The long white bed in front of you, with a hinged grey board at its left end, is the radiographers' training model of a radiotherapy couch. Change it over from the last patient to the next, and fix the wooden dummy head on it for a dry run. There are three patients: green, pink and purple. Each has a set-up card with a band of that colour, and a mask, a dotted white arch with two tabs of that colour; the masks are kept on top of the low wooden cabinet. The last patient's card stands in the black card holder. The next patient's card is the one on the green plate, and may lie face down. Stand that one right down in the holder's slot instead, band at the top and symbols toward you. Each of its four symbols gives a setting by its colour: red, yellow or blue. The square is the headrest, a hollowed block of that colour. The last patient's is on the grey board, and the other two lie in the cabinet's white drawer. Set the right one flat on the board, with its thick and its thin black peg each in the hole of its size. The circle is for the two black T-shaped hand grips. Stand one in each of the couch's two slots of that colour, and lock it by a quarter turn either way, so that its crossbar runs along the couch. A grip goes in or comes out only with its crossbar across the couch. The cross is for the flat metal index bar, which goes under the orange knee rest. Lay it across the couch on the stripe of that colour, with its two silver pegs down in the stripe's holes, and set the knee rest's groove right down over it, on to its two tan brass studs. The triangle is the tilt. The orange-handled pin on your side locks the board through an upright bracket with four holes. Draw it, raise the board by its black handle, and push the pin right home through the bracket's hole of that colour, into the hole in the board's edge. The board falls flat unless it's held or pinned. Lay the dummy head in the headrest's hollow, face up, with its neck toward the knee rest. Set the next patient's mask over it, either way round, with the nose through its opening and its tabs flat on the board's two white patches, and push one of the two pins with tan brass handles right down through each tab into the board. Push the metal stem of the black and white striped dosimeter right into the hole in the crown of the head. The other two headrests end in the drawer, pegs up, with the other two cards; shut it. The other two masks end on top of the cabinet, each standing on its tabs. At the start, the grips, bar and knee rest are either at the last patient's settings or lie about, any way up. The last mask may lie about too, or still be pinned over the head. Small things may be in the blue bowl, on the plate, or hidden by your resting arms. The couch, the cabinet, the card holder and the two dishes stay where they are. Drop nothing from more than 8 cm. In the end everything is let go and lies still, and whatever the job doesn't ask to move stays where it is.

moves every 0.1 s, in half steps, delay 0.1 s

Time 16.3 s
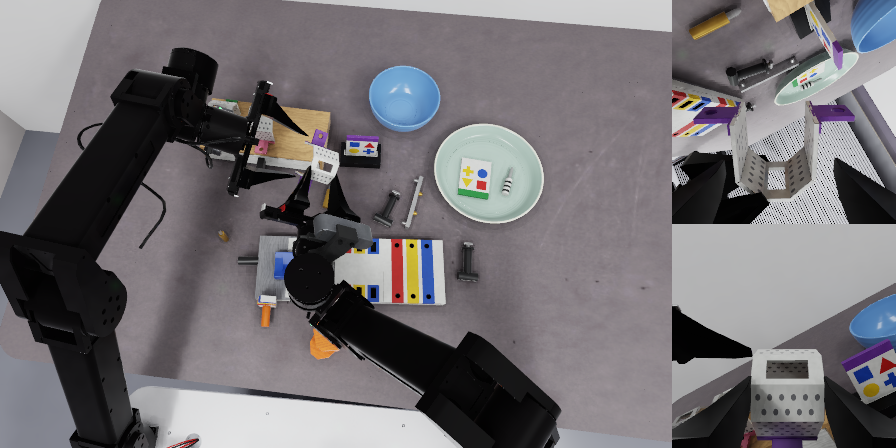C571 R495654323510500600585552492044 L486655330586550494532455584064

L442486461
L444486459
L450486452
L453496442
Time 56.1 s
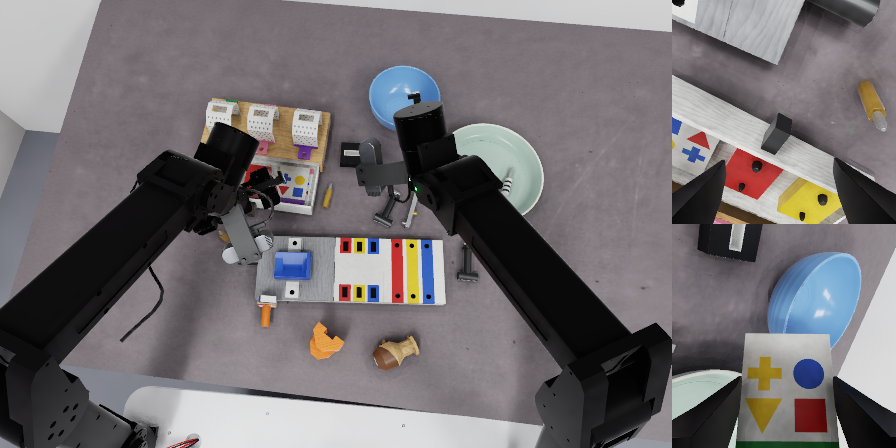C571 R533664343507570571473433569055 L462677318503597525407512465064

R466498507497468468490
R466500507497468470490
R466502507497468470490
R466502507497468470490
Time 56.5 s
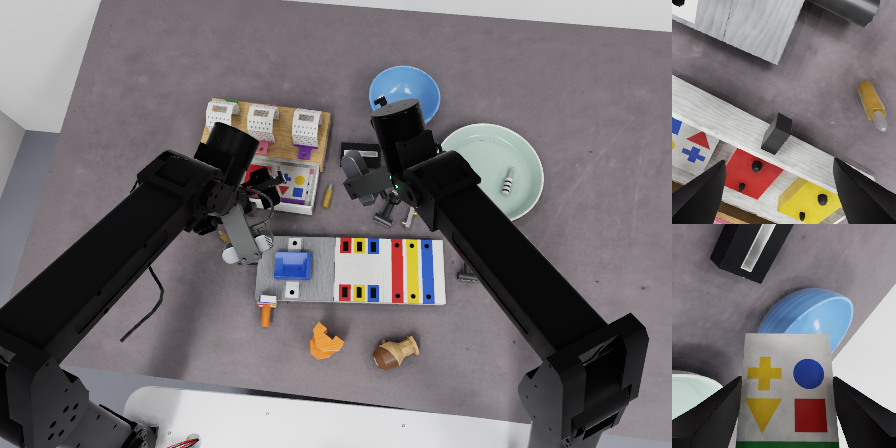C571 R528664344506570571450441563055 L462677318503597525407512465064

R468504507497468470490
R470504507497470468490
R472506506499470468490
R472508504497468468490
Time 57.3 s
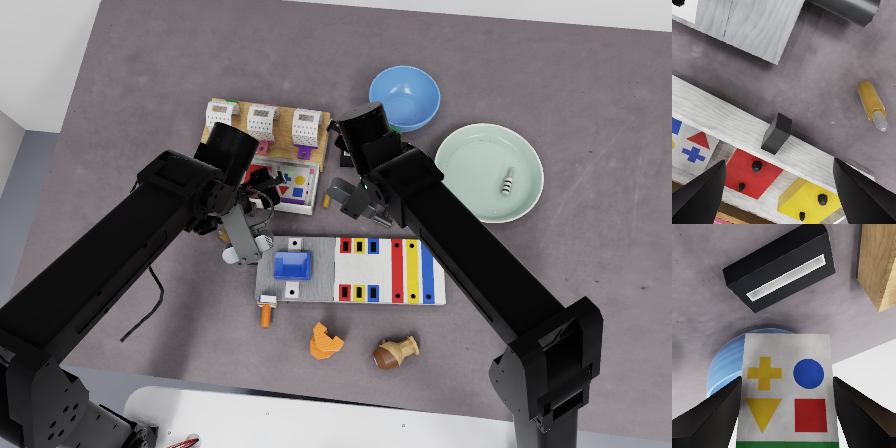C571 R518669345504571570412470536055 L462677318503597525407512465064

R478514506499468470490
R482514506499468468490
R486514505502472472490
R490512503502476478490
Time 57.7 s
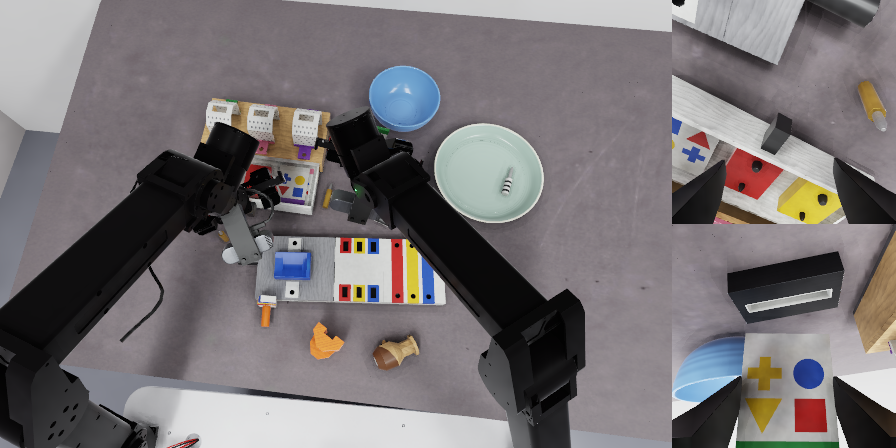C571 R515672346503572570402488517055 L462677318503597525407512465064

R492512501500480482490
R494510501501486486490
R492512501499492492490
R492514499
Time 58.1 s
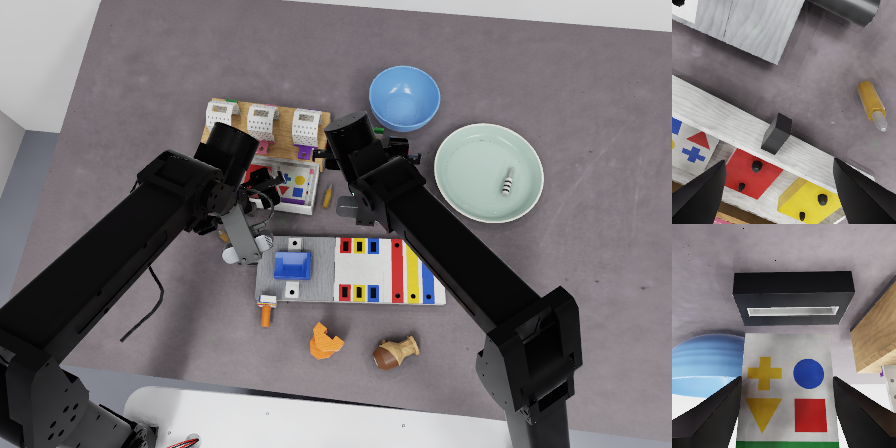C571 R514674346503571570400498506055 L462677318503597525407512465064

R494514499
R496506500
R498504500
hold
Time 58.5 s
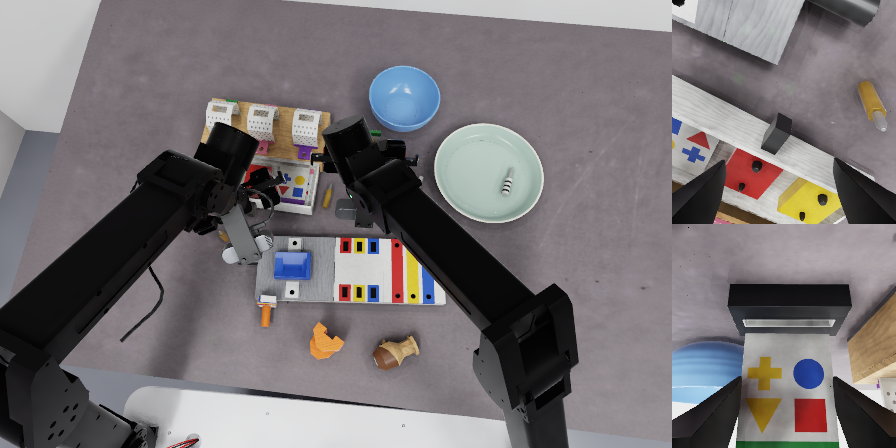C571 R513676346502571570400498505055 L462677318503597525407512465064

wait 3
R498500502
R498502502
R498504502
R498504502
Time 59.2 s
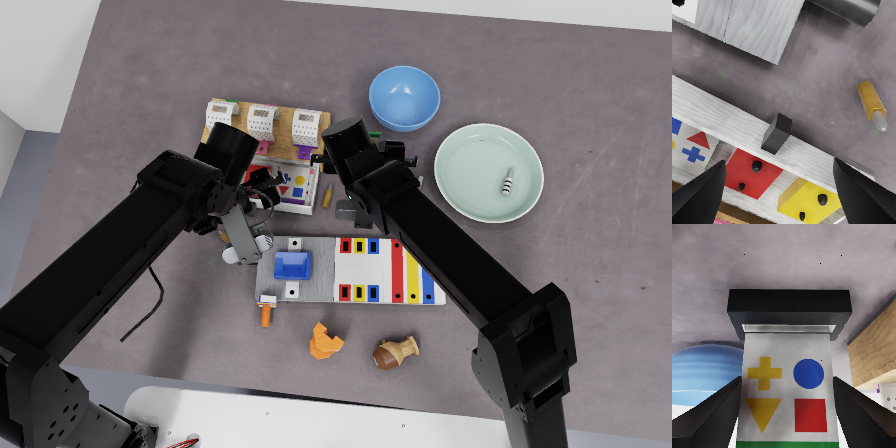C571 R513677346503572570400499505055 L462677318503597525407512465064

R498506500
R500510500
R502512498
R502512498
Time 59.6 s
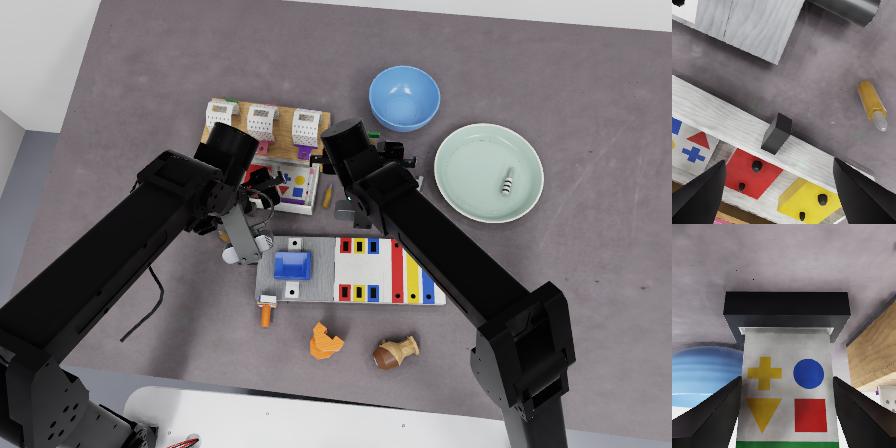C571 R513678346503571570400499505055 L462677318503597525407512465064

R500510500
R500510500
R500514500
R500514502
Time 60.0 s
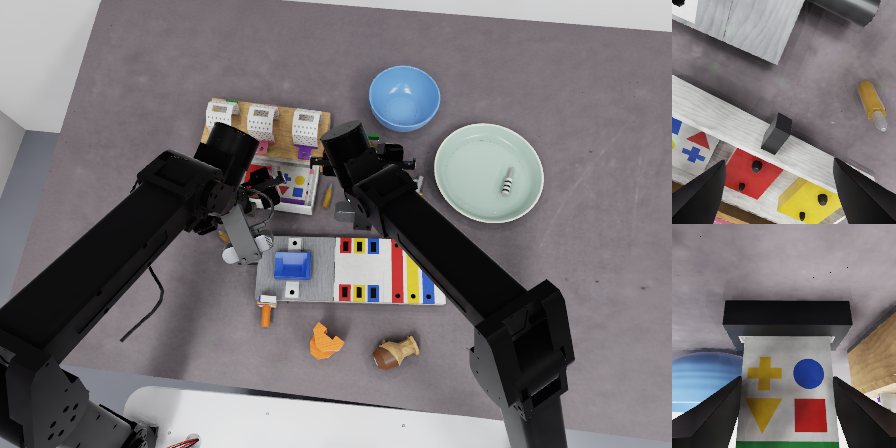C571 R513680346503571570400499505055 L462677318503597525407512465063

R500516502
R500514502
R500510500
R502506500
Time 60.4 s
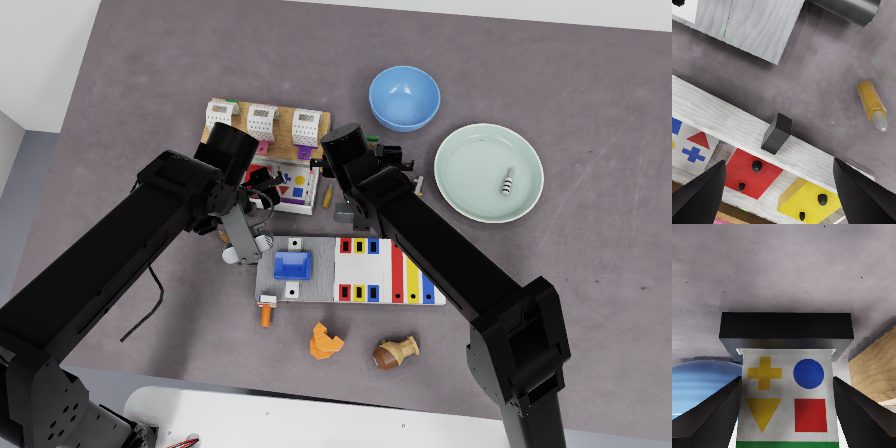C571 R513682346503571570400499505055 L462677318503597525407512465063

R502504500
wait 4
R500500500
hold
hold
hold
R500500500500500500514 L501498494491492491500
R500500500500500500514 L503498490484482481500
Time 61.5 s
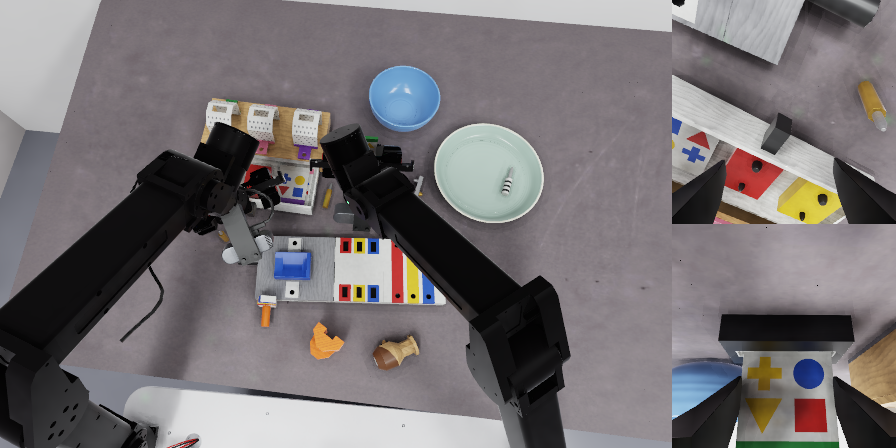C571 R513682346503571570400499505056 L462677318503597525407512465063

R500500500500500500511 L504500482478478474500
L506500473473478472500
R499478490 L509498471473476472500
R498454480 L511496469475476472500
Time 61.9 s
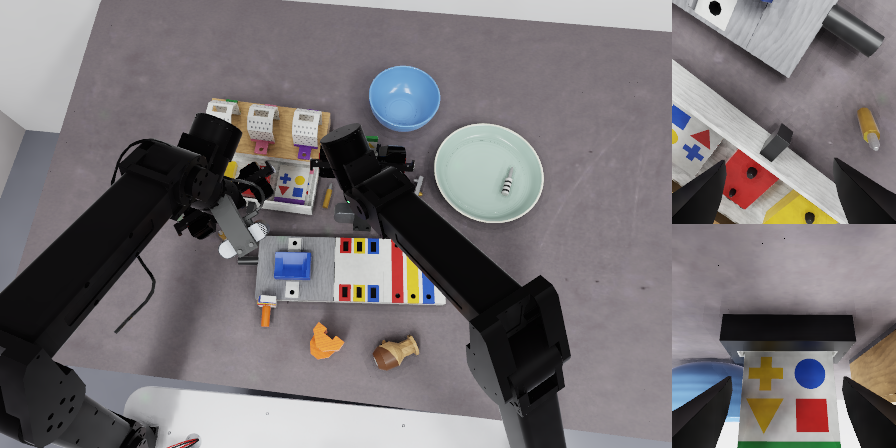C571 R513682346503571570400499505068 L462675316515598514416520450063

R498436474 L513496467475476472500
R498432474 L511494465475478472500
R501460484 L511492465475478472500
R503482492 L513492465473476472500
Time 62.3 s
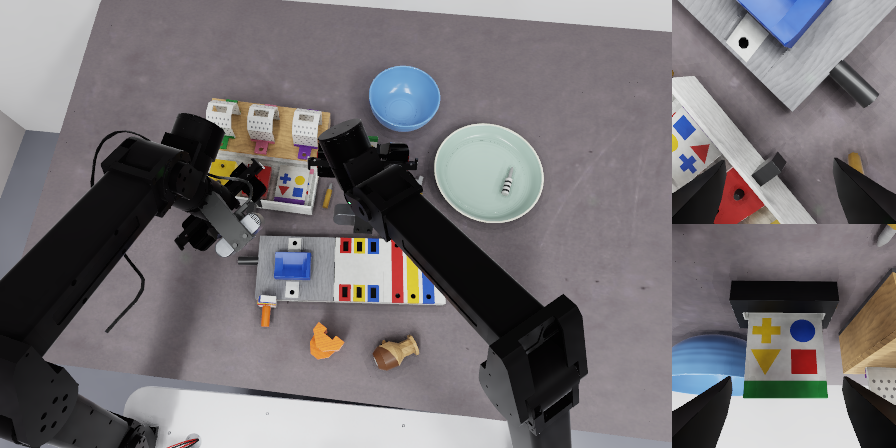C571 R512672342502571570400499504068 L464675311530595504428526435063

R504494498 L515492465473476470500
R504494498 L515492465475476470500
R502494498 L515492467475476470500
R502494500 L515492469475476470500
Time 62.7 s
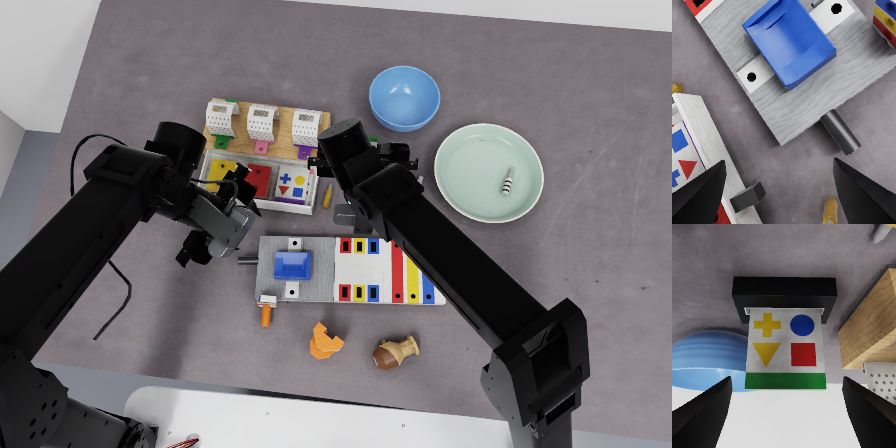C571 R513671342503571570400499505068 L465673304548588495446525420063

R502494498 L516492473477476470500
R500496498 L516492473477476472500
L518492474477478470500
L518492474477478470500
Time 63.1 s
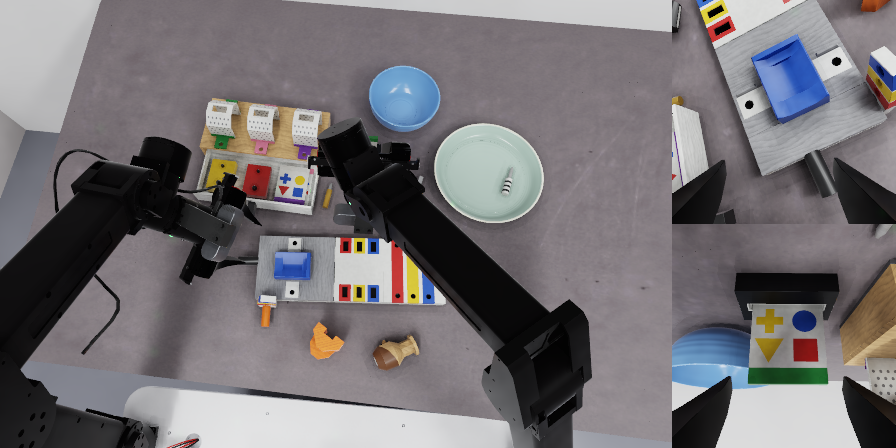C571 R513671341503571570400499505068 L467673300561579492461522411063

L518494476477476470500
L520494478477476470500
L521496482477476470500
L521498484477476470500
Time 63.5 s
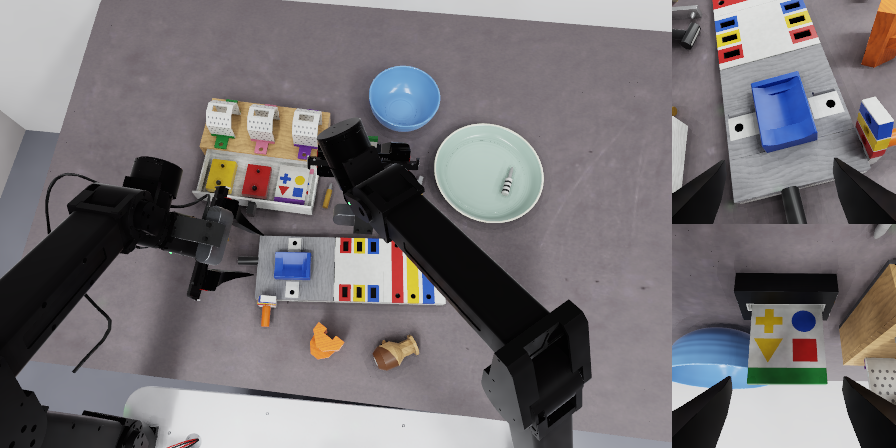C571 R513671341503571570400499505068 L469673295574567492478513403063

L521500490477476470500
L520502494479478472500
L514498499486486479500
L512498501495494488500
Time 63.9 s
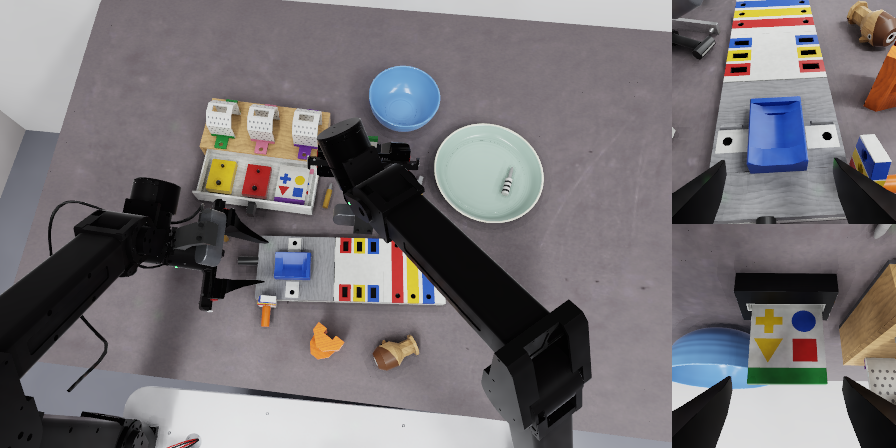C571 R513671341503571570400499505068 L472675293584554496494502400063

L512502501499498494500
L514508497
L516510497
L512508497
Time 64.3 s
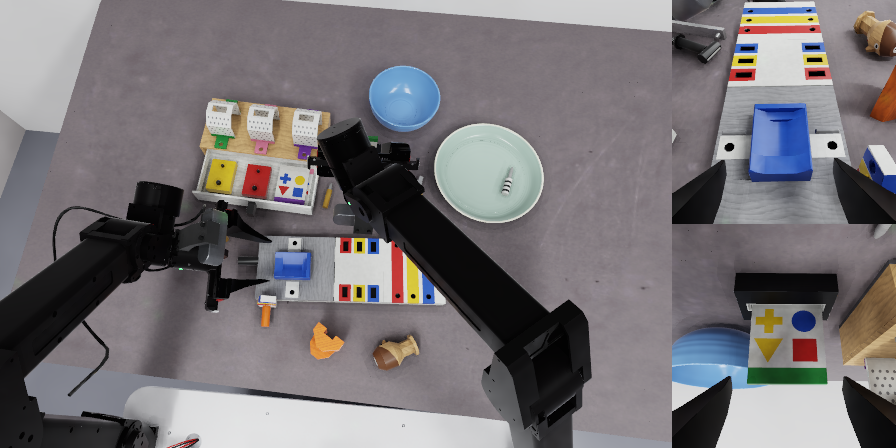C571 R513671341503571570400499505068 L474676293586551497496502400063

L508504497
L504500498
L504500496
L504500496
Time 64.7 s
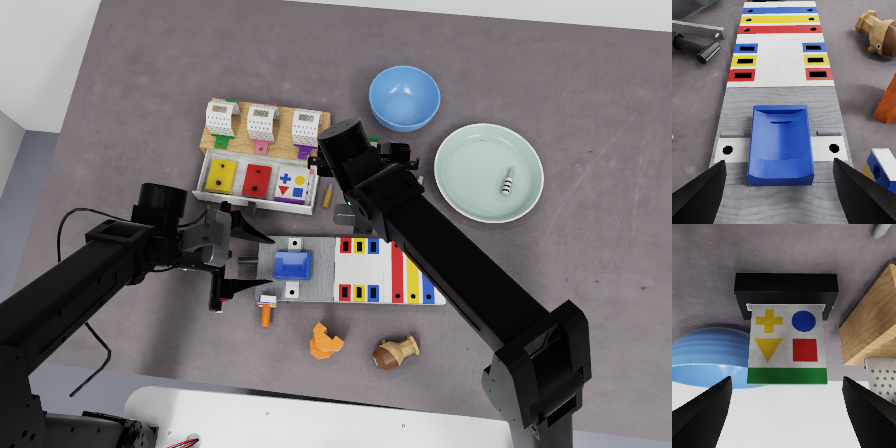C571 R513671341503571570400499505068 L475677293586551497496501400063

L504500498
hold
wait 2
L508510499
L512520499500500498500
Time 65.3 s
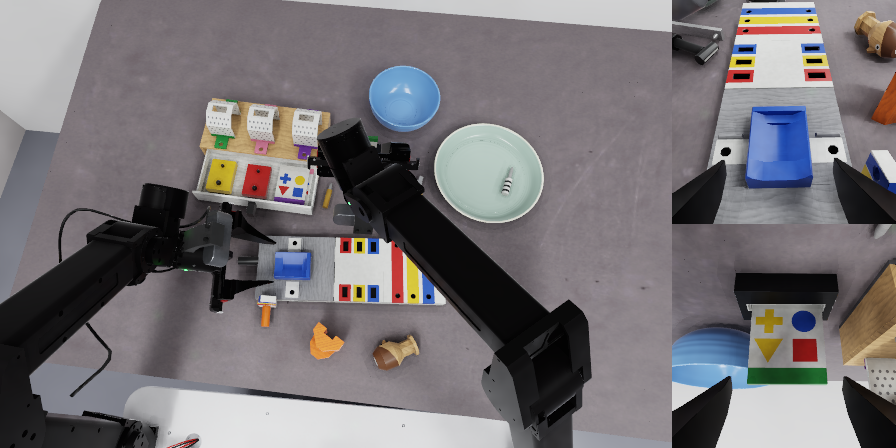C571 R513671341503571570400499505068 L476677293586550497496501400063

L514524499
L508512503
L506508503
L506512503500500498500
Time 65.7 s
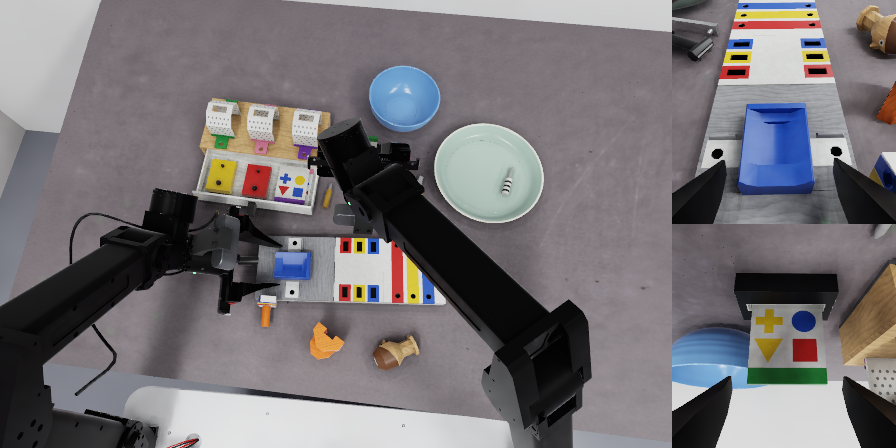C571 R513671341503571570400499505068 L478681293587550497496501400063

L508514501
L508514501
L508512501
L506510501
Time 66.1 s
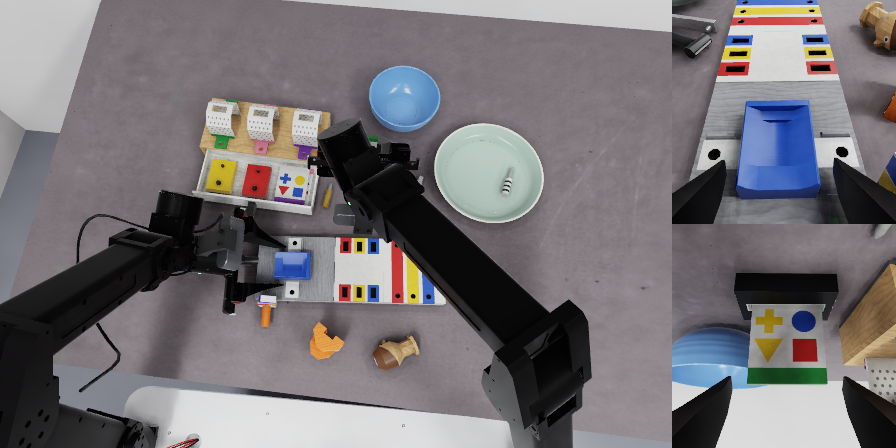C571 R513671341503571570400499505068 L479683293587549496495501400063

L504506502500500500460
L502502502500500500460
L500500500500500500460
L500500500500500500460
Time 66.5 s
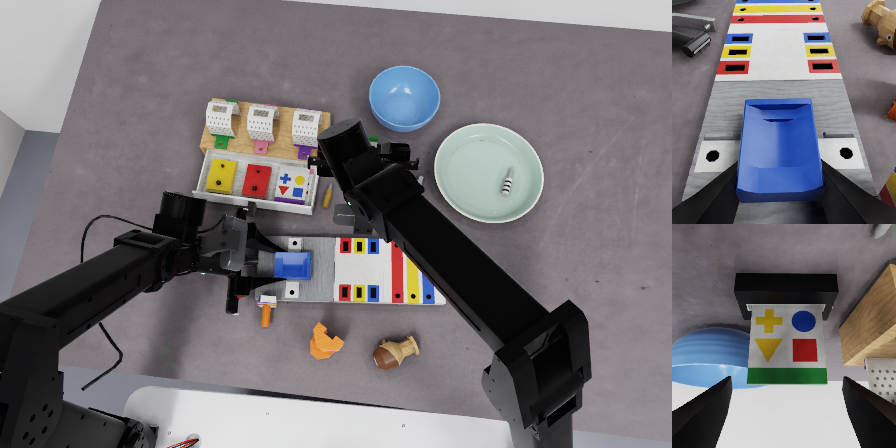C571 R513671341503571570400499505068 L480684293587549496495501400044

L500500500500500500460
L500500500500500500460
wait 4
L500486500
L500472500
